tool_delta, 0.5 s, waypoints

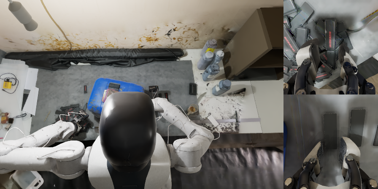R 113 1336 383, -4 93 37, 99 0 11, 32. L -417 1307 193, 16 95 26, 76 5 -65, 34. Camera 1351, 1 95 31, 100 -1 0

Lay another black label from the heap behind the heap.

R505500436500500500502 L494502524500497500501
